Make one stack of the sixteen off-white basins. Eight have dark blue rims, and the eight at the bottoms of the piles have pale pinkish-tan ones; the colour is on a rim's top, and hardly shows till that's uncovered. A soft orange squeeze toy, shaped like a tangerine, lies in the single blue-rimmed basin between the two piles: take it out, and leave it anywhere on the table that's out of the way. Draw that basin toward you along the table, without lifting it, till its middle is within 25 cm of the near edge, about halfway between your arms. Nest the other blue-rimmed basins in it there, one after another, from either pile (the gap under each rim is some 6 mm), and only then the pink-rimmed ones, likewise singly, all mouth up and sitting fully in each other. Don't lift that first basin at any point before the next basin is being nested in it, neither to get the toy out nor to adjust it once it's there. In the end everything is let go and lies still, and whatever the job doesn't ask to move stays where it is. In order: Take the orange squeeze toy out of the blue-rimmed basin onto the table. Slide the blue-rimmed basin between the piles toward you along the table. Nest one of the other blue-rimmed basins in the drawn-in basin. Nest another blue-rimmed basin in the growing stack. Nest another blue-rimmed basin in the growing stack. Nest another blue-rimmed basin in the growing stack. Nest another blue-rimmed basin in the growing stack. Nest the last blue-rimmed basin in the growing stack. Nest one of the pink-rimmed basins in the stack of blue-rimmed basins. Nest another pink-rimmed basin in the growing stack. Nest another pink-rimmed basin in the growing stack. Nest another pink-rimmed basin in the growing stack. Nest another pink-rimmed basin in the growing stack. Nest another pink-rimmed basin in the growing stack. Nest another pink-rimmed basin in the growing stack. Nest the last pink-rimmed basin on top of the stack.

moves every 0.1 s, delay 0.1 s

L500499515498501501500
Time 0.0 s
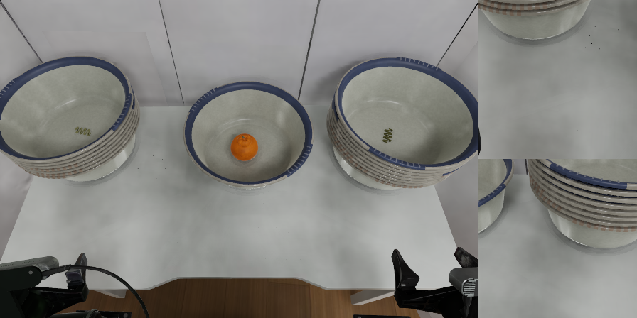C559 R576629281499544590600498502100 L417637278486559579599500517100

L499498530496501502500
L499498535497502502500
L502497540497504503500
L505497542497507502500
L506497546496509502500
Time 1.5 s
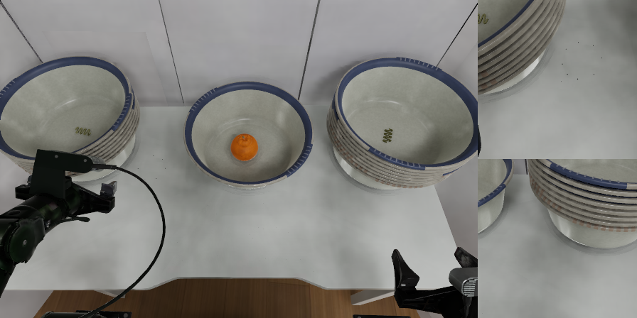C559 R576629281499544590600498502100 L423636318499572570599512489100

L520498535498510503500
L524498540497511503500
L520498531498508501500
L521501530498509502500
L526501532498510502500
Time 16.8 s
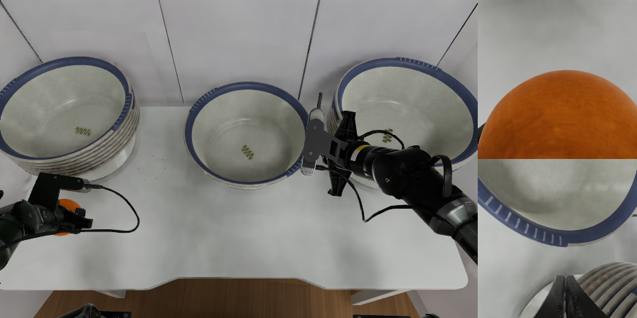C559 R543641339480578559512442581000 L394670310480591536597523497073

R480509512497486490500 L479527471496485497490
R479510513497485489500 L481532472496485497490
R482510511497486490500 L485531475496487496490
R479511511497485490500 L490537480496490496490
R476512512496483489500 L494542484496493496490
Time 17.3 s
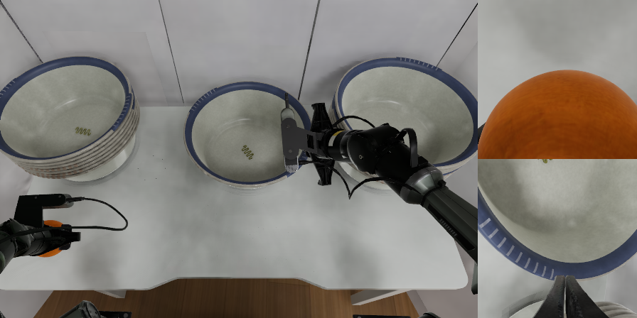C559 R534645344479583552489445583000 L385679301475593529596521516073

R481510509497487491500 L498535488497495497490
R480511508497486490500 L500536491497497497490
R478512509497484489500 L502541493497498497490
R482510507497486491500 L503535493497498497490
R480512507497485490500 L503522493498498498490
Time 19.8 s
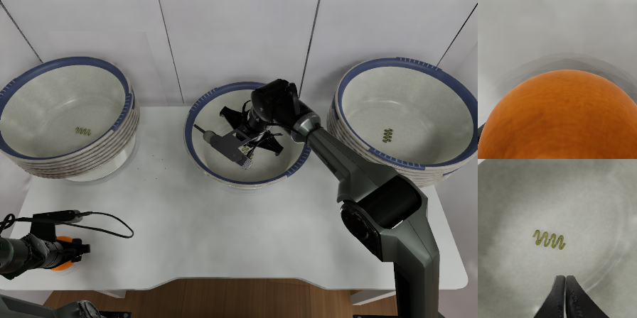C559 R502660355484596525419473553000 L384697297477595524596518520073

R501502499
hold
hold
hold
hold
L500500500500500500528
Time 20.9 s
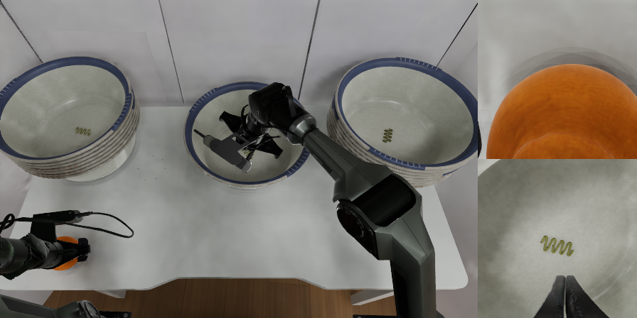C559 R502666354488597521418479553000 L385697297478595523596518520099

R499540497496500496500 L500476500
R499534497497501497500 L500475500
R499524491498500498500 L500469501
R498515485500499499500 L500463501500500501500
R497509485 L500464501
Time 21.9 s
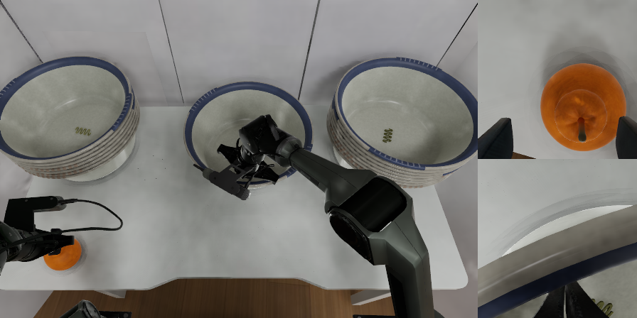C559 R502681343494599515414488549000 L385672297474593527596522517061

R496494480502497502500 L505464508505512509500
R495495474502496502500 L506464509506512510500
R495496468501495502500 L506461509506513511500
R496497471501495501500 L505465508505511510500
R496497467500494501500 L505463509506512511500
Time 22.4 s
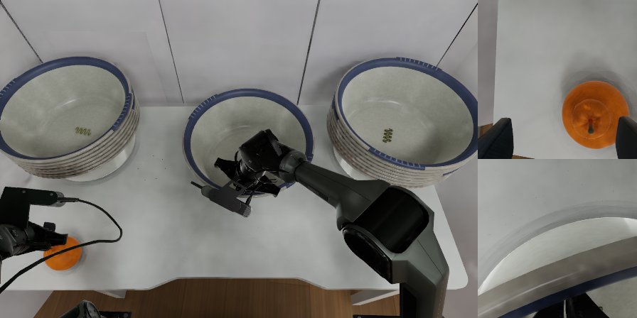C559 R501679332492598516411486543000 L388657299467586539594535502061

R496496463501494501500 L505460510507513512500
R497496471501495501500 L503468508505511510500
R496496468501494501500 L504474510505512511470
R496496465501493502500 L505477513506513512470
R496497472501495502500 L504481512505510510484
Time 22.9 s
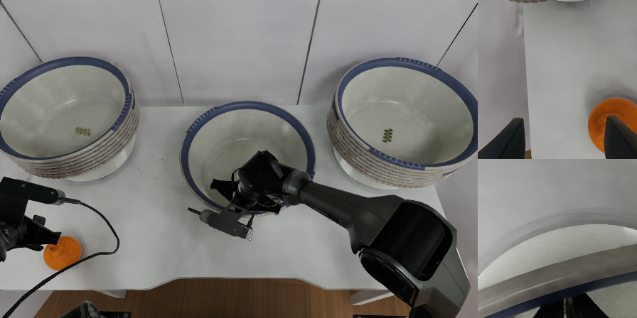C559 R500678319491598515407486534000 L389646302463579550587547490040

R496498469500494501500 L503483515506512512500
R496497465500493501500 L503484517507514514500
R497497472500494502500 L501486514506511512500
R498498468500493502500 L502489515506512513500
R499497464500492502500 L505491518507513514500
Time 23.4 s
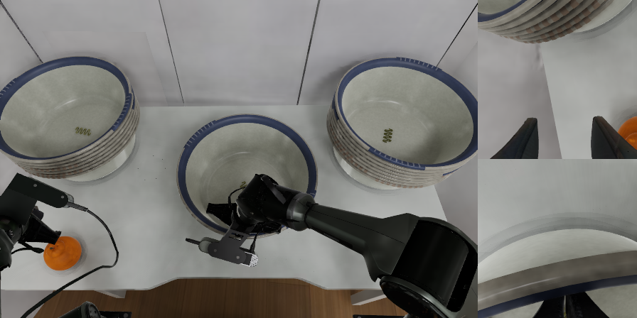C559 R498677306489598514404486524000 L391641307461569561576562479031

R499497470500494502500 L504493515506511512500
R499498482500497501500 L504493517506512513500
R499499493 L505493519507513516500
R499499498 L507493522508516518500
R499498498 L508492523509516519500
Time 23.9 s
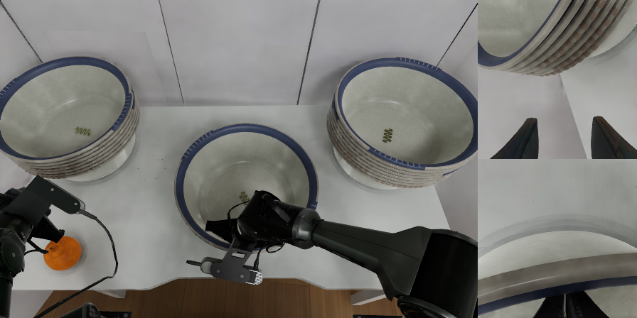C559 R498677299489598513402486517000 L393640312461559571561574472031

R500499498 L508491523509516521500
R500499498 L509492524510515520500
R500499499 L510494523509514519500
L509494520508513517500
L509494518507511515500
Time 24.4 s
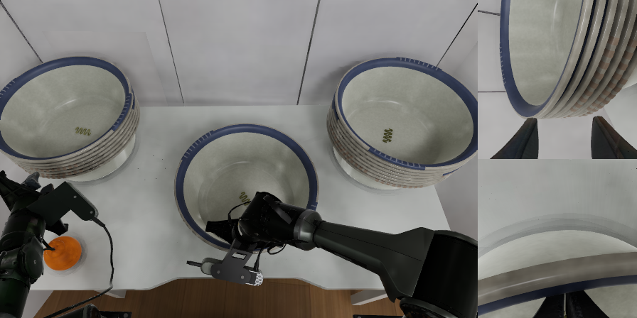C559 R498676299488598514403485518000 L396639320464541584533590470031

L507494513505507510500
L507495510505506508500
L506495510505505507500
L506496510505505507500
L506496511505505508500
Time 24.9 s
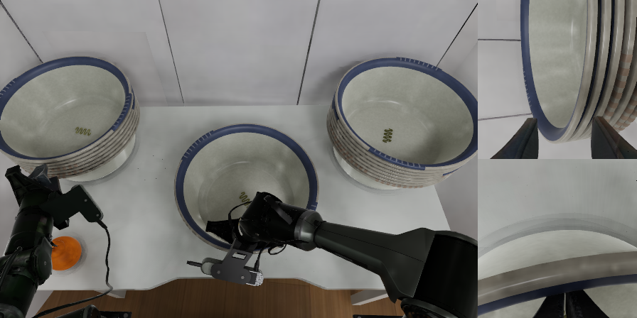C559 R498676299488598514403485518000 L398638324467532589517595472031

L507496511505505508500
L505496508504504506500
L503495505503502503500
L502496504503501501500
L502497503
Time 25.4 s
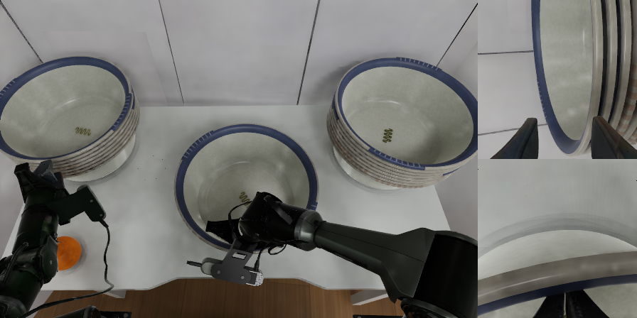C559 R498676299488598514403485518000 L400638327468527591508596475031

L502497503
L502497502
L501498502
hold
hold
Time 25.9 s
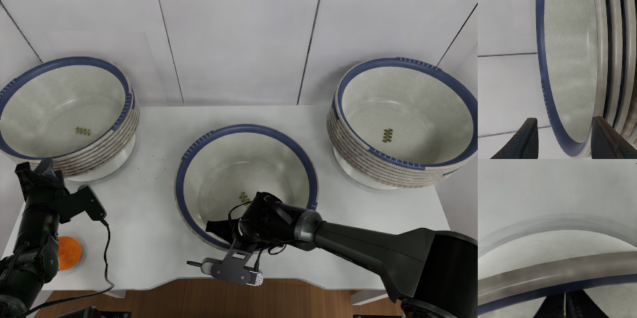C559 R498676298487598514403485518000 L400637327469525592507597476031

hold
hold
hold
R500492505500501500500 L501515498
R501485511500503500500 L501530497
R500485510 L501526497
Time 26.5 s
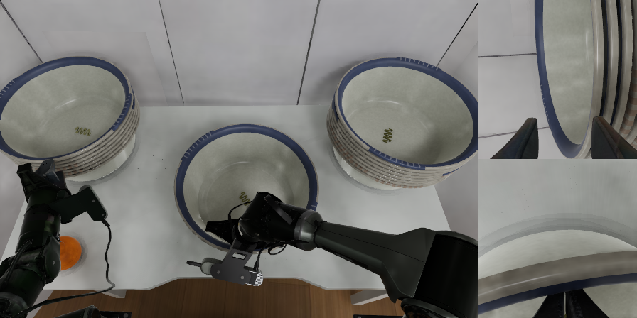C559 R498676299487598514403485518000 L400640327469525592507597476031

R502477509500502501530 L498518506
R503470508501502501530 L495513516
R506461506502502502520 L494506518
R508456504503502503500 L494501516
R509458503503502503500 L495495514
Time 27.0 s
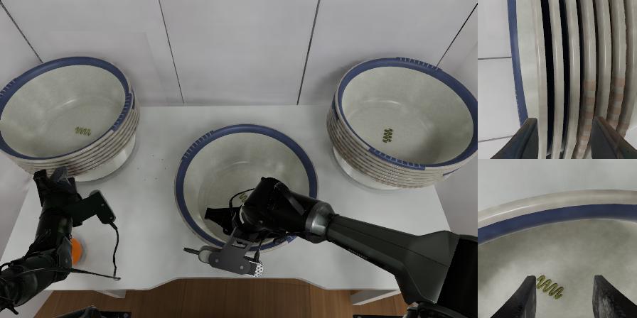C559 R498665301485598516404481521030 L400650330470528591509596474031

R518464508504506505500 L495495513
R527470513506510507500 L495496512
R525480513505510506500 L496496509
R528487514506512508500 L496496508
R532490517508514509500 L496496508
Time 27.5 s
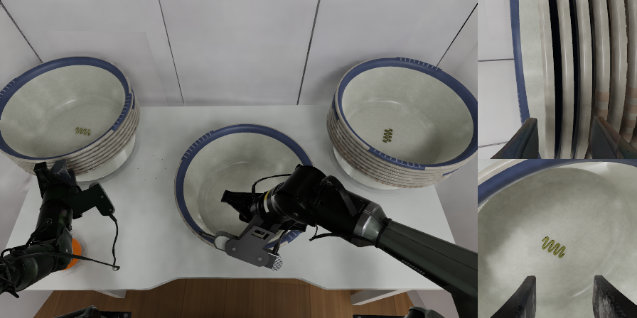C559 R506652304478595523409472529030 L399650335470527591509596474031

R537490518509516511500 L497496508
R538490518510516511500 L497496507
R539489516510517511500 L497496505
R538489514510519512500 L498496504
R538488512510519513500 L498496503
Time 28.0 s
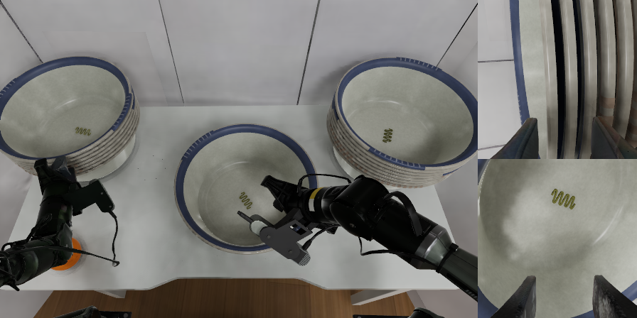C559 R522648310472588539422455544030 L398650336470527591509596474031

R538488510511519513500 L498496503
R538488509511518512500 L498495502
R537488508511518511500 L498495502
R536488508512518510500 L499497501
R536488508512518510500 L499498501
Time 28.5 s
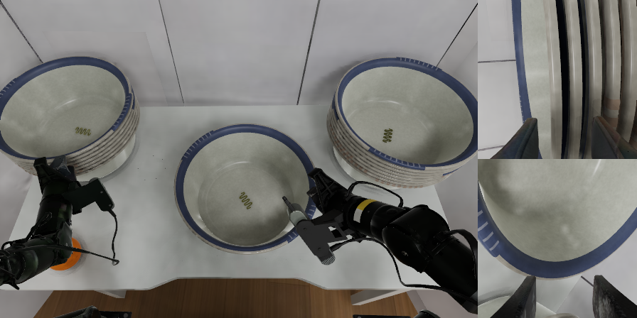C559 R538644312471576558445437555030 L398650337470526592508596475031

R536489508513517509500
R537489509513517507500
R536490509513517507500
R536490509513517507500
R537490510513517505500
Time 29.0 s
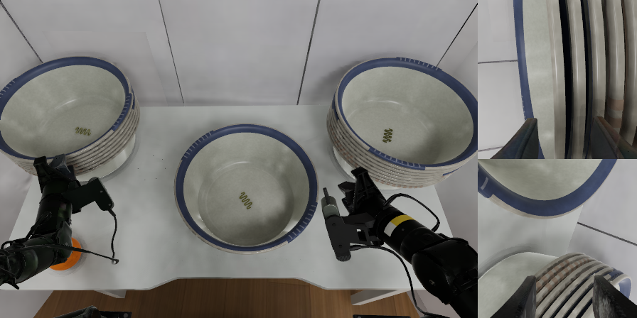C559 R553642314479562576468423555030 L398649337470526592508597475031

R537490510513517505500
R538490510513517505500
R538490509513517504500
R539490508513517504500
R539490506513517505500
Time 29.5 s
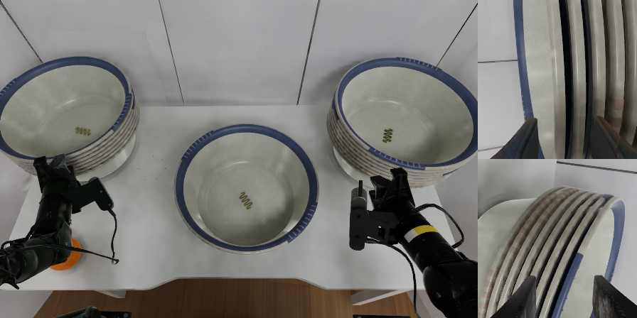C559 R568640318496548588487413547030 L398649337469526592508597475031

R537490504513516505500
R533490503512514504500
R527491502510511503500
R517492502507507501500
R514493502506505500500
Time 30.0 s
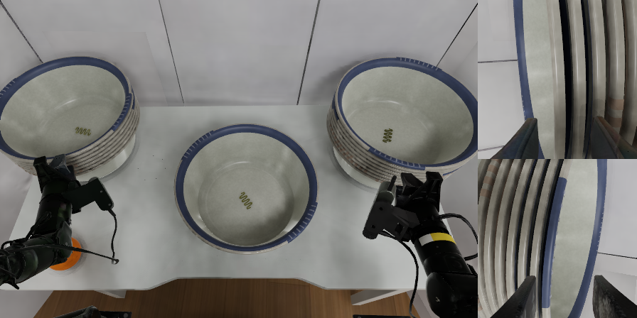C559 R582638319513535593503406535030 L398649337469526592508597475031

R513495501505505499500
R513495501505505499500
R511496501505504499500
R511496501504504499500
R511495501504504500500
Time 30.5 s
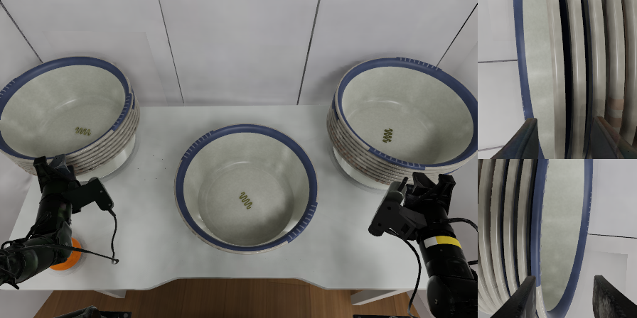C559 R587636318519529594504404528030 L398649337469526592508597475031

R510495501504504500500
R508496501503503500500
R505498501
R503499501
R502499502
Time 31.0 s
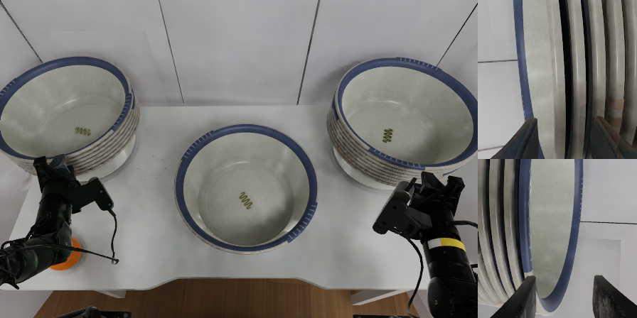C559 R589635318523526594506403525030 L398649337469526592508597475031

R502499502
R501499502
R501499502
R501499502
hold
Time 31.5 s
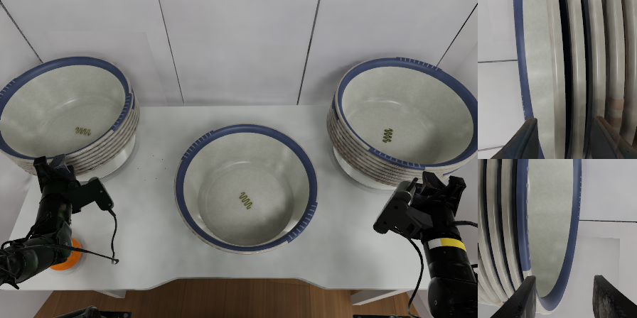C559 R590635318523525594506403524030 L398649337469526592508597475031

hold
hold
hold
hold
L500500501500500500482
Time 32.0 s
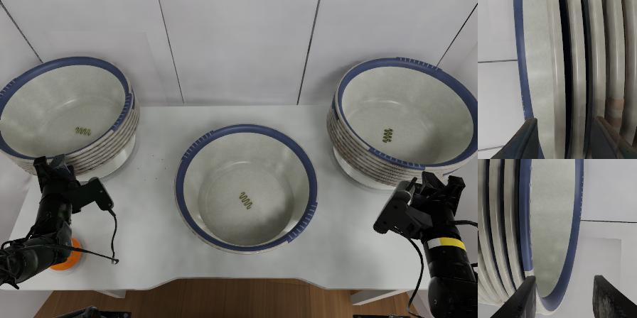C559 R590635318523526594506403525030 L398649337469526592508597475031

L499500502500500500482
L499500503499500500492
L499501504
L499502504
L499503504
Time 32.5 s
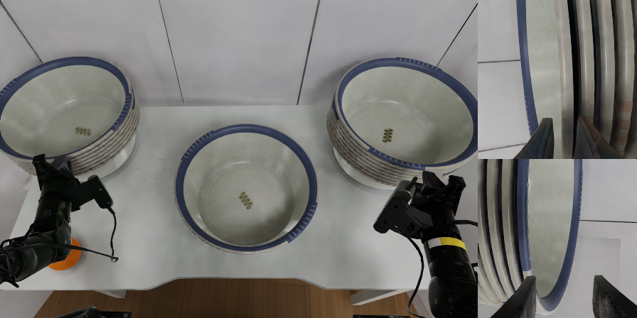C559 R590635318523525594506403525030 L397648338469525592507597476014

L499504504
L499505504
L499505503
L499504503
R500515499 L499503503
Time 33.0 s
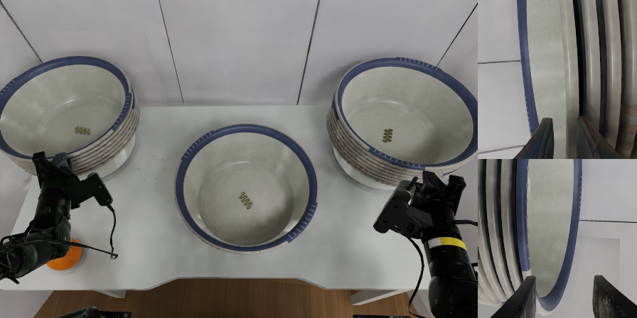C559 R590635318523525594506403525030 L397648340469525592507597476014

R500528499 L499502503
R500528498 L499502503
R502523505 L499502503
R504516511 L500501503
R504512512 L500501503
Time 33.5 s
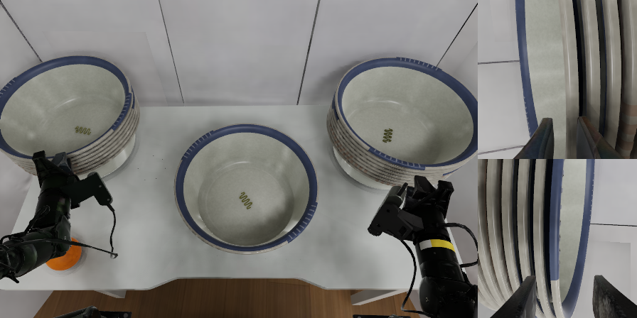C559 R590642320523526594505403525030 L397648340469526592508597475014

R504508511 L500500503
R503505510 L499500503
R502502508 L500500503
R502500508 L500500503
R502499508 L500500504
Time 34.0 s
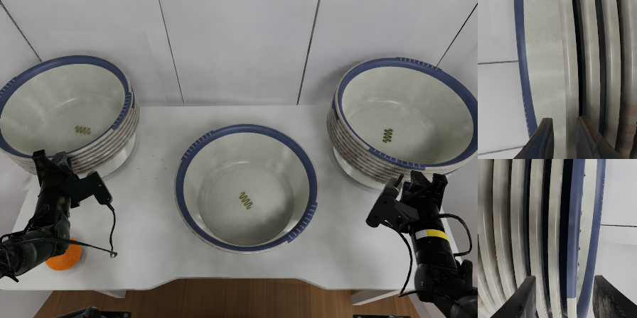C559 R592646325523527593506404526030 L397648340469527591508596474014

R501499507 L499499504
R501499506 L499499504
R501500506 L498500505
R501500506 L498500506
R501500505 L499500506
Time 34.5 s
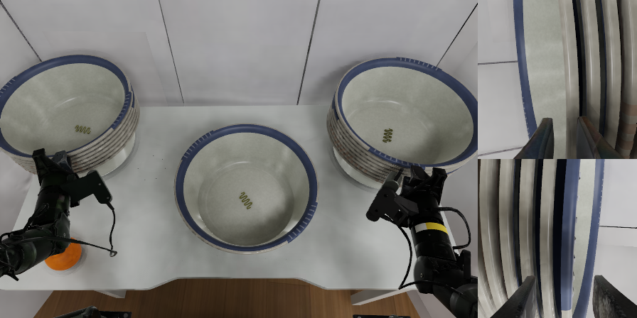C559 R592646328523527593506404526030 L396648341469527591508596474014

R500500503 L499500505
L500500504
L500499503
L500500503
L500500503
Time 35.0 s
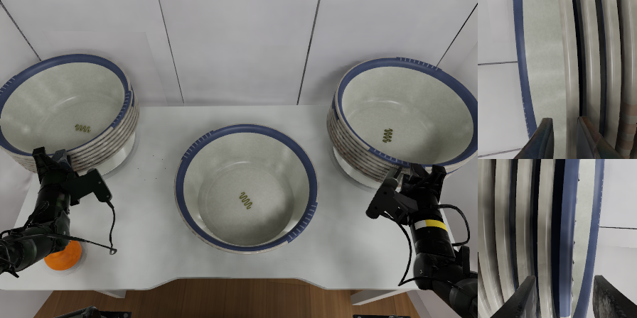C559 R592646329523527593506404526030 L396648342469527591508596474014

L500500502
hold
hold
hold
L501500497
